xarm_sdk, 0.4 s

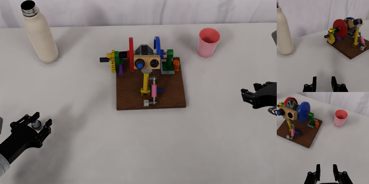R 500 -233 201, 62 26 -74, 38 -92 0, 27. L 513 267 84, 81 -50 -32, -54 -84 -4, 32. Camera 172 42 774, 51 -3 -86, -6 -100 0
right.set_servo_cartesian([499.9, -233.3, 201.1, -179.9, -42.4, 22.6])
right.set_gripper_position(329)
left.set_servo_cartesian([513.0, 266.6, 83.5, -172.5, -71.3, -39.5])
left.set_gripper_position(393)

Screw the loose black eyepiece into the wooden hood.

right.set_servo_cartesian([499.9, -233.3, 200.9, -180.0, -42.4, 22.6])
right.set_gripper_position(341)
left.set_servo_cartesian([510.8, 307.8, 68.1, -174.9, -65.6, -43.9])
left.set_gripper_position(406)
